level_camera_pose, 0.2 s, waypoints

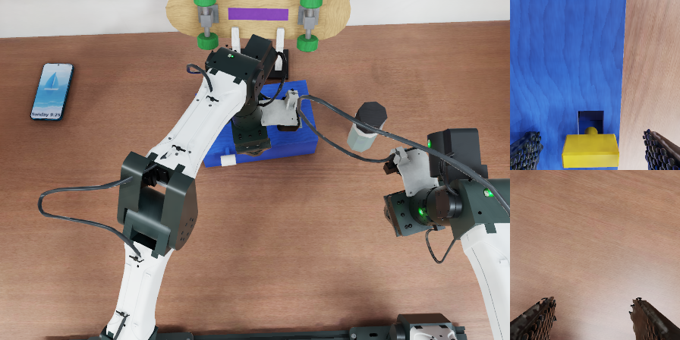R 250 718 208, -8 97 25, 96 0 30, 47. L -11 801 390, 13 99 0, 13 -2 -99, 66. Camera 891, -1 93 37, 100 1 0
R562679302492597525596500530047 L497700347513599500513498401066

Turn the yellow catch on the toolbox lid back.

L497699349513599502514501401066
